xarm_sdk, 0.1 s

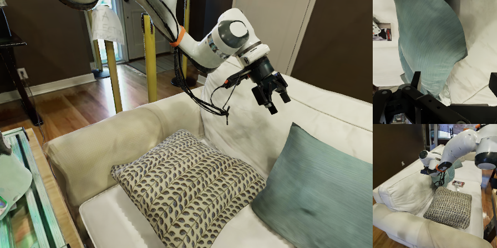R 738 -255 528, 11 -71 -70, 99 8 8, 89. Camera 115 -486 848, 56 61 -56, 76 -65 5
arm.set_servo_cartesian([738.5, -255.2, 527.9, 173.1, 45.4, 89.4])
arm.set_gripper_position(850)

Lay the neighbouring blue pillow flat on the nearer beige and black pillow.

arm.set_servo_cartesian([746.5, -258.0, 520.5, 173.7, 45.5, 90.4])
